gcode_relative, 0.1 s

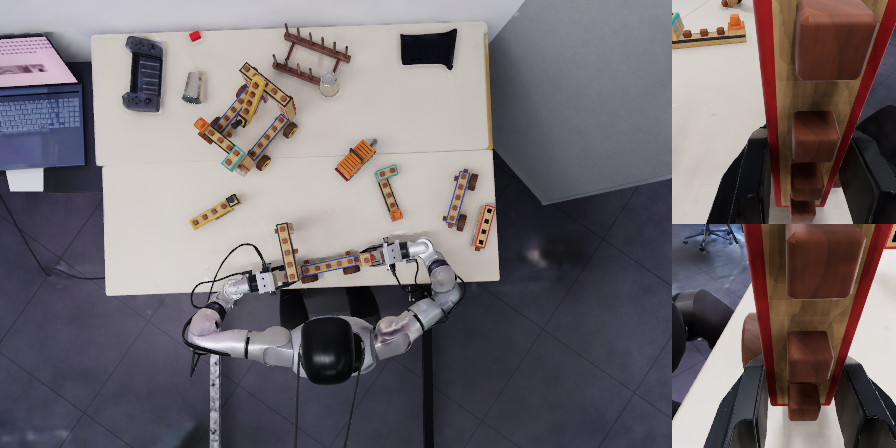R 199 -107 58, -12 95 -28, 99 13 3, 31. L 173 98 94, 12 -96 -26, -99 -12 -2, 31. Camera 240 -24 1505, 5 -1 -100, -9 -100 0

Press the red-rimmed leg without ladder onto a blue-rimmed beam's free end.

T1 G91 G1 X0.0 Y1.4 Z0.2 A0.0 B0.0 C0.0 S0.0
T2 G91 G1 X0.0 Y0.0 Z0.0 A0.0 B0.0 C0.0 S0.0
